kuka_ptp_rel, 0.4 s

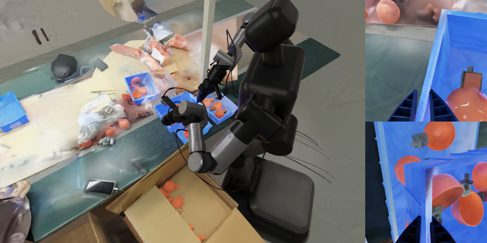R joints -55 -70 75 -133 140 -47 35, 316 -79 169, 29 45 -84, 47 70 54, 9. L joints -29 40 -41 -120 -170 -78 -129, 444 126 168, 66 -10 -74, -30 -94 -14, 13. Camera 49 744 1148, 24 -54 -81, -91 -41 0

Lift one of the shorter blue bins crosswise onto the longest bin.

R: PTP_REL {A1 1.41, A2 -2.36, A3 0.20, A4 -1.31, A5 0.93, A6 1.41, A7 -0.25}
R: GRIP(0.0)
L: PTP_REL {A1 -2.68, A2 0.94, A3 -4.26, A4 -0.62, A5 -0.47, A6 -1.04, A7 -4.48}
L: GRIP(0.0)
